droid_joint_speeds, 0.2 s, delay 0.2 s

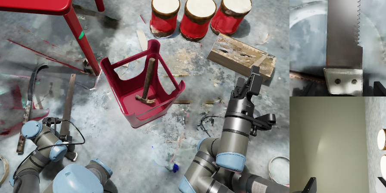R joints -36 -62 -137 33 18 77, 445 -355 536, 94 -35 6, 6 -2 -100, 88. L joints -38 -82 -147 -40 92 49, 285 460 30, 0 1 -100, 4 -100 -1, 87. Camera 150 -4 1080, 36 0 -93, 0 -100 0

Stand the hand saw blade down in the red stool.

[0.00, 0.00, 0.00, 0.00, 0.00, 0.00, 0.00, -0.01, -0.02, -0.01, 0.03, 0.00, -0.01, 0.00]
